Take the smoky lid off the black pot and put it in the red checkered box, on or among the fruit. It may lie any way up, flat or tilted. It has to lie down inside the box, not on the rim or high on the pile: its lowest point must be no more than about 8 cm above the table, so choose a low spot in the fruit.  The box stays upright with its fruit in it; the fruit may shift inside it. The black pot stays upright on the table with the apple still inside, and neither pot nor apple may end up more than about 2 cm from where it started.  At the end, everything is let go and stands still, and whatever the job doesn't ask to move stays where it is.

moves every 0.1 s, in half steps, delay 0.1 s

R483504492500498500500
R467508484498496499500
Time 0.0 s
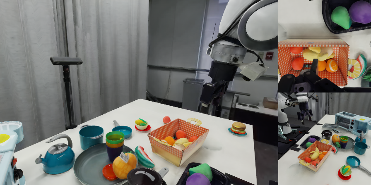C516 R562548375493599514428505430088e637439281

R424520464495490497486
R389532449493486496486
R356544441490484494478
R339550439490484492488
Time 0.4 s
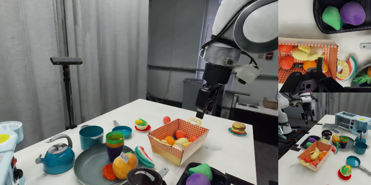C516 R549552365494599511435505424069e631439284

R332560445490484492478
R331568448488484493487
R334582451488484493479
R339590454488484493487
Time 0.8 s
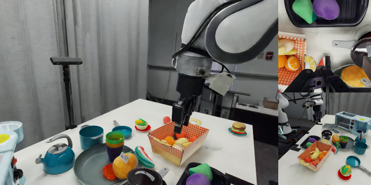C516 R530560355497600507443504418051e619440291

R358596463488486495489
R376596471488488495500
R409580485491492496500
R432564495493494498500
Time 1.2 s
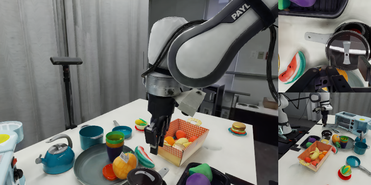C516 R514573348501600502450502413040e603444299

R453536504
R469516506
R477502506
R481496505
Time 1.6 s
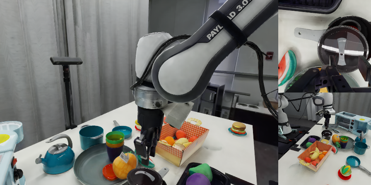C516 R510578348502600500451501413040e597447303

R482496503
R484496502
R486498502
R490502501
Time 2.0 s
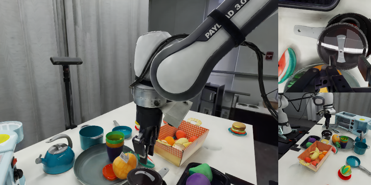C516 R508577349501600501451501413040e597447303

R494504502
hold
hold
hold
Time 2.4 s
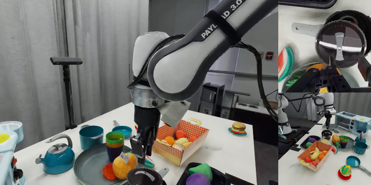C516 R507578349501600500451500413040e596447303

R502498501
R502496499
R502498499
R504498499
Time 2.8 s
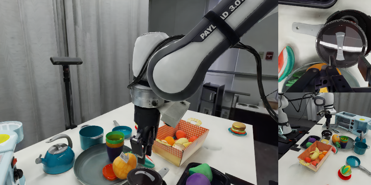C516 R507578349501600500451500413040e596448304

R504498499
R504498499
R504498499
R506510500495498503500
R507522502489496507500
R509550504480494511500
R510574506475492515500
R507582504480494511500
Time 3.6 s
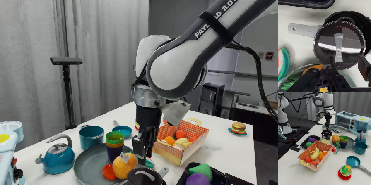C516 R508581349496599490454490412040e595449306

R502580501489496507500
R497562497
R492544492
R492524494
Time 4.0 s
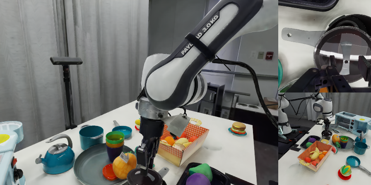C516 R509591349494599485456484412040e591452310

R494512500
R495506503
R497504505
R497504503
R497504503
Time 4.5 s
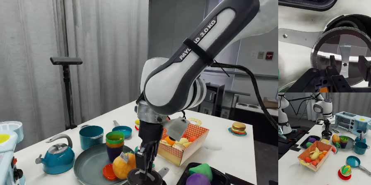C516 R509592348494599485456484412040e590452311

R499506502
R500506500
R500506500502500499460
R502504499502500499460
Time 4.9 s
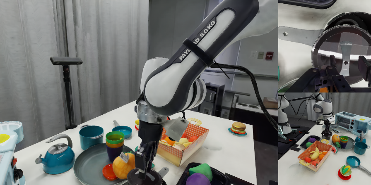C516 R508593349493599486456484412037e590453311

R501502498502500499464
R501500498500500500474
R504500499500500500483
R504500499500500500489
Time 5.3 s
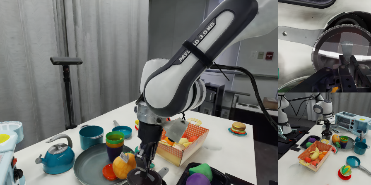C516 R508593349493599486456484412011e590453311

R504482499500500500489
R504466499500500500489
R508424508
R514386515
R545384554501500498490
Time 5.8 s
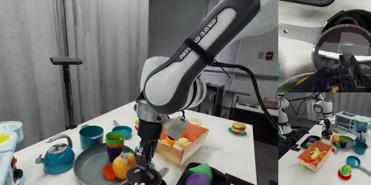C516 R508588350492599486456484412011e593451310

R574396592505502495490
R597432625506500492490
R613464644506500490490
R613488646508498490490
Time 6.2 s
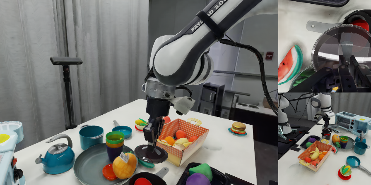C516 R517576365492599490454487412011e600447308

R609496647508498490490
R602498645508496490490
R597498648506496490490
R594500651506496490490
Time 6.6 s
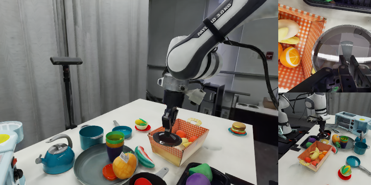C516 R535576388494600495454493412011e603448314

R594502653506496490490
R595504655505496488490
R595504655505496488490
R586504647503498489490
